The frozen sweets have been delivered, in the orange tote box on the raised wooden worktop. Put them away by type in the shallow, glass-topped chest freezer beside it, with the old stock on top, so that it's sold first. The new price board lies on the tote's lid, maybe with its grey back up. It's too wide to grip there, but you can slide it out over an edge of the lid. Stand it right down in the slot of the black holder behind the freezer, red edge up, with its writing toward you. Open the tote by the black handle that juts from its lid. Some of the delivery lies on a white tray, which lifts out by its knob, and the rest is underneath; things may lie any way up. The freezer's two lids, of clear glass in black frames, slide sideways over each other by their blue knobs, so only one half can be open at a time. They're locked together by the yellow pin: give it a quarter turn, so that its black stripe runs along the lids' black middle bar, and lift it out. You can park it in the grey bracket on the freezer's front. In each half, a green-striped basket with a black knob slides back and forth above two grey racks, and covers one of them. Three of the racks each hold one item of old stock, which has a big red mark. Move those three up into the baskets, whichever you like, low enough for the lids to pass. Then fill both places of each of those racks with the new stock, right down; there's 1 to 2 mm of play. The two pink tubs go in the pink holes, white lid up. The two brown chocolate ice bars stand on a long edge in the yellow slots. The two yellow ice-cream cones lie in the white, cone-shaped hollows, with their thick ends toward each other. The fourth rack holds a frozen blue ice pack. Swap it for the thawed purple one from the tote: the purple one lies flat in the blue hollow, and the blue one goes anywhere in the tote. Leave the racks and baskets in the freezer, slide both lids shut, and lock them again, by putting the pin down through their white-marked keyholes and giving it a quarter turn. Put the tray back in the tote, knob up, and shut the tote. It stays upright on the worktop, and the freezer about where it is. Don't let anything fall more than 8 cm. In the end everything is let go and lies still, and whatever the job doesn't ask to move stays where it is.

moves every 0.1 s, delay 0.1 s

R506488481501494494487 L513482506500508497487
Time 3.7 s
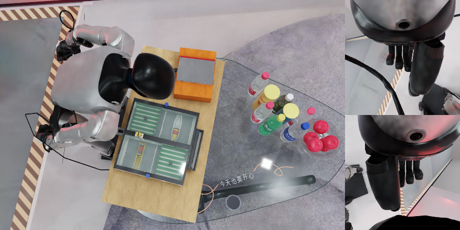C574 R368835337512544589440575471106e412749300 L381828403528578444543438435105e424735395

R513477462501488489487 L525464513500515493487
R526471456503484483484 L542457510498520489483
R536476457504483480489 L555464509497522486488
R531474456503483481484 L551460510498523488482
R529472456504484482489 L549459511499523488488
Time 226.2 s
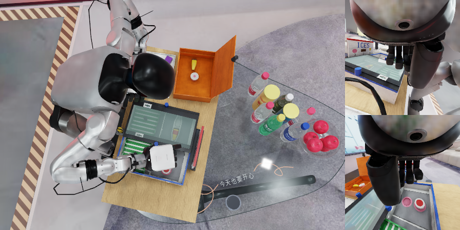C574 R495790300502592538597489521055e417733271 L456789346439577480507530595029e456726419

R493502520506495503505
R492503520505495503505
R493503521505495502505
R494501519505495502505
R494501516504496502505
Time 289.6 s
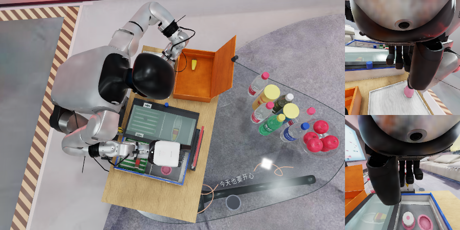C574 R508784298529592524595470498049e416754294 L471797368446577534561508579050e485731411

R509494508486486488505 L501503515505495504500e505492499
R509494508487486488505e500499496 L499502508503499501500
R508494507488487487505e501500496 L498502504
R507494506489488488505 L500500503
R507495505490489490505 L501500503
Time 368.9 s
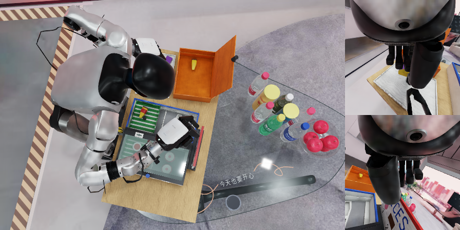C574 R522774310563578506545457579036e432749269 L484799389510582444402499481022e422719401

L513489469484516497490
L513489469484516497490
L514489469483516497490
L514489469483516497490
L514489469484516497490
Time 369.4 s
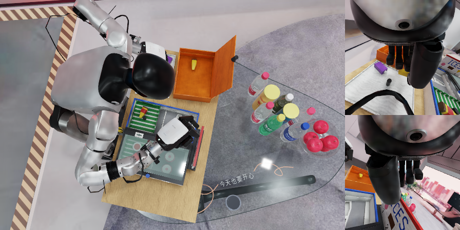C574 R522774310563578506545457579036e432749269 L490795375495567426400502508022e431720409

L515488470484516497490
L515488469484516497490
L515488469483516497490
L516489466486514497490
L514490463489512497490
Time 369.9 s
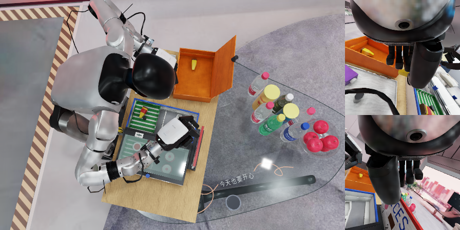C574 R522774310563578506545457579036e432749269 L497791361477551417406512533022e441727414

L513491466492510498490
L514495465500504497490
L515498463506499496490
L515498465508496495490
L514500470512494495490
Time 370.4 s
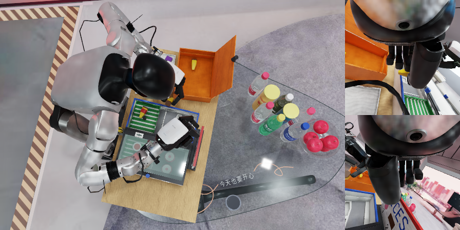C574 R522774310563578506545457579036e432749269 L503790345475553419409516539022e446739411

L512502472516491495490
L512502474519488495490
L512501476519487494490
L510502479520487494490
L508505480521489495490e501529434
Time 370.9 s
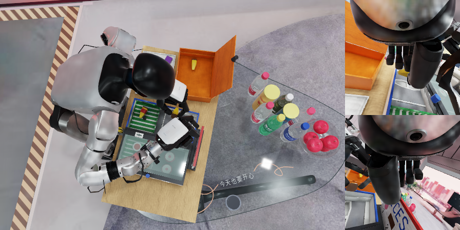C574 R522774310563578506545457579036e432749269 L508793334490573432404512527022e446755395

L506511489520493497490
L504515496519498500490
L503517500516501502490
L504515498513501502490
L504514498511502502490
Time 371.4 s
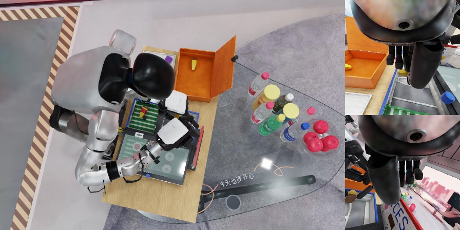C574 R522774310563578506545457579036e432749269 L509801333491588454402501522022e448762377

L504511497509502501490
L504507495507502501490
L504501494504502500490
L504499493503502499490
L501501494503501499490
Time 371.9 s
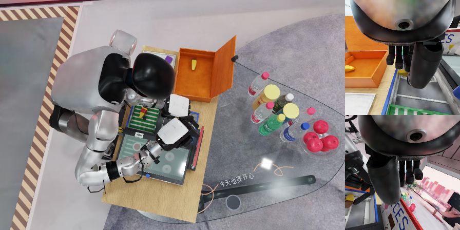C574 R522774310563578506545457579036e432749269 L510806333487593464403495523022e453764374

L501503495504501500490
L500505496505502501490
L500506497505502501490
L500504498504501500490
hold
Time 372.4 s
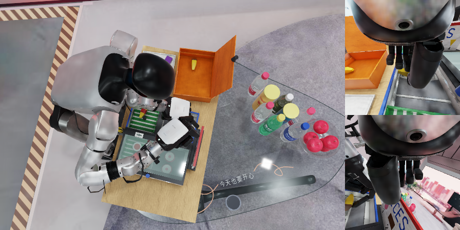C574 R522774310563578506545457579036e432749269 L510809332485594471403492523022e459764372

L500498498
L500498498
L500498498
L501498498
L501498498
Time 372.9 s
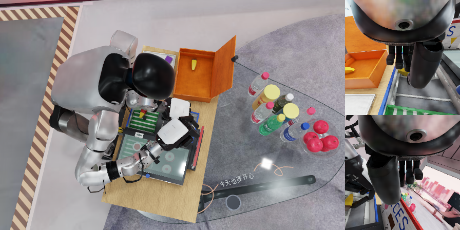C574 R522774310563578506545457579036e432749269 L510809332485595471403492523022e460764372

L501498498
L501497498
L502497499
L502497499e496500500
L502497499e494500499
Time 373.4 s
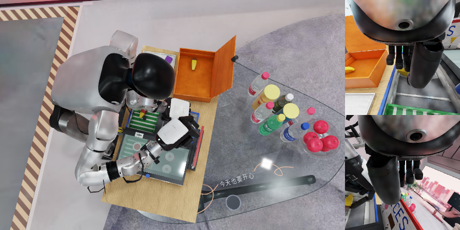C574 R522774310563578506545457579036e432749269 L510809332484594471403491523022e461764372

L503497499
L502497499
L502497499
L503497499
L503497499e496500499
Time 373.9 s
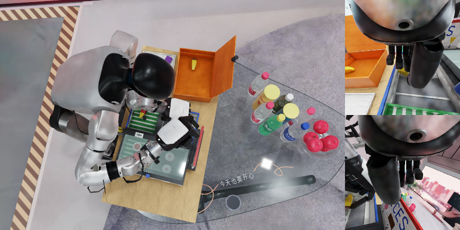C574 R522774310563578506545457579036e432749269 L509809332484594471403491523022e461764372

L503497500e495500499
L503497500
L503497500
L503498500e496500499
L503498500e495500500
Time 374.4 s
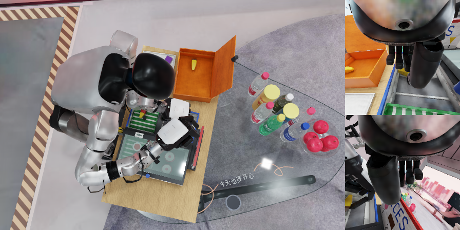C574 R522774310563578506545457579036e432749269 L509809332484594471403491523022e460764372

L504498501
L503498501
L503498501
L503498501
L502496498498501499490
L502495495497502498490
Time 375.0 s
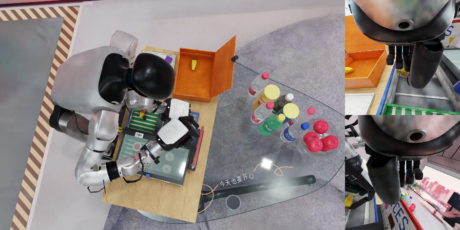C574 R522774310563578506545457579036e432749269 L510809332484594471403491524022e460764372

L501498495497501499490
L499503496
L495507497
L493510497499501504490
L491512495498501505490
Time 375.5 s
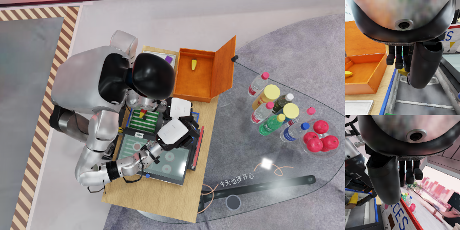C574 R522774310563578506545457579036e432749269 L513807332491595470403498524022e460764372

L489513493498501507490
L486515491498500509490
L484516489497500510490
L485515489497500510490
L486515490497501510490
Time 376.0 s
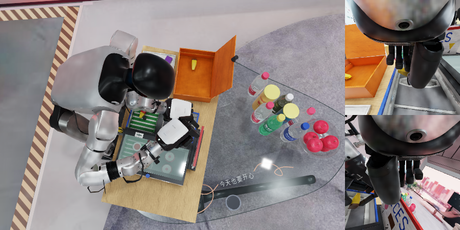C574 R522774310563578506545457579036e432749269 L514806330494595471403501524022e460764371

L485516491497501509490
L483517493497501508490
L482517494496500507490
L480518495496500507490
L481518495496500507490
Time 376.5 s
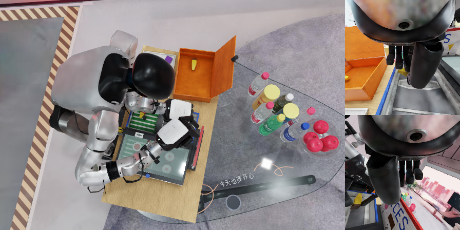C574 R522774310563578506545457579036e432749269 L515806330498595470403506525022e459764371

L481519495496501506490
L481518496496501508490
L479519497497500510490
L481517497498500511490
L482517496498500511490
